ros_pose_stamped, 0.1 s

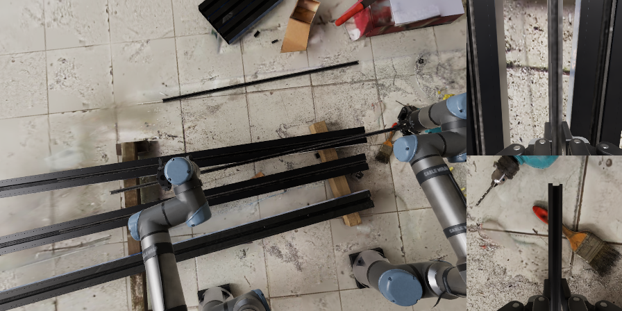R 542 -528 148, -1 2 -100, -100 1 1, 14. L 546 288 157, 0 0 -100, 100 -1 0, 14. Camera 487 147 1198, 9 -2 -100, -23 -97 0
right_pose: {position: {x: 0.5423, y: -0.5280, z: 0.1477}, orientation: {x: -0.705, y: 0.710, z: 0.008, w: 0.003}}
right_gripper: {position: 0.0139}
left_pose: {position: {x: 0.5455, y: 0.2878, z: 0.1568}, orientation: {x: -0.710, y: -0.705, z: 0.000, w: 0.003}}
left_gripper: {position: 0.0139}

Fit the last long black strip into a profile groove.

right_pose: {position: {x: 0.5271, y: -0.5118, z: 0.1500}, orientation: {x: -0.707, y: 0.707, z: 0.004, w: 0.003}}
right_gripper: {position: 0.0000}
left_pose: {position: {x: 0.5279, y: 0.3044, z: 0.1596}, orientation: {x: -0.708, y: -0.707, z: 0.000, w: 0.003}}
left_gripper: {position: 0.0000}
